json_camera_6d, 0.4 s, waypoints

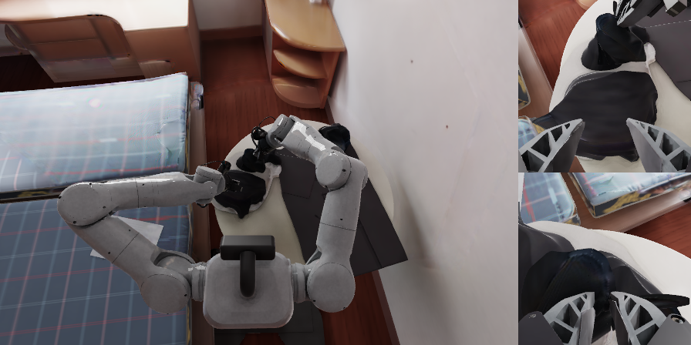R -11 -88 1232, -46 24 85, 35 -84 43, 15. L -115 35 1108, 20 -1 98, 93 33 -18, 43. Camera 1200, -1 -46 -89
{"right": {"position": [-0.011, -0.088, 1.232], "rotation": [-0.814, -0.495, -0.303, 0.349, -0.835, 0.426], "gripper": 0.015}, "left": {"position": [-0.115, 0.035, 1.108], "rotation": [0.325, -0.942, -0.079, 0.925, 0.334, -0.180], "gripper": 0.043}}

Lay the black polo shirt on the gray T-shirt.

{"right": {"position": [-0.011, -0.101, 1.208], "rotation": [-0.818, -0.490, -0.301, 0.345, -0.837, 0.425], "gripper": 0.000}, "left": {"position": [-0.115, 0.034, 1.108], "rotation": [0.326, -0.942, -0.079, 0.925, 0.335, -0.180], "gripper": 0.044}}
